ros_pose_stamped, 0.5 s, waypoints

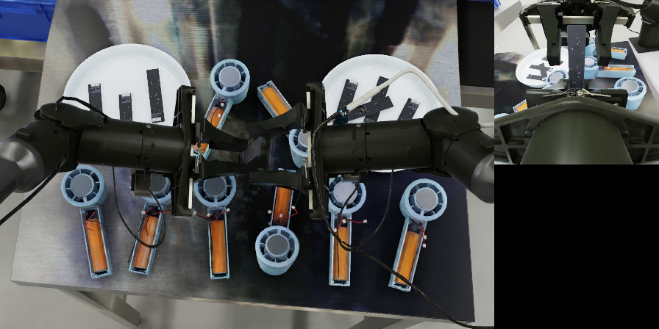R 252 -10 167, 4 96 -29, 99 0 16, 48. L 260 21 136, 5 -91 -40, -99 1 -14, 19. Camera -20 13 859, 35 -1 -94, 0 -100 1
right_pose: {position: {x: 0.2525, y: -0.0101, z: 0.1675}, orientation: {x: -0.533, y: -0.601, z: -0.463, w: 0.376}}
right_gripper: {position: 0.0480}
left_pose: {position: {x: 0.2601, y: 0.0211, z: 0.1358}, orientation: {x: 0.561, y: -0.621, z: 0.424, w: 0.346}}
left_gripper: {position: 0.0186}

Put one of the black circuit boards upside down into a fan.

right_pose: {position: {x: 0.2557, y: -0.0071, z: 0.1759}, orientation: {x: -0.523, y: -0.602, z: -0.475, w: 0.372}}
right_gripper: {position: 0.0331}
left_pose: {position: {x: 0.2548, y: 0.0154, z: 0.1408}, orientation: {x: 0.554, y: -0.611, z: 0.423, w: 0.375}}
left_gripper: {position: 0.0141}
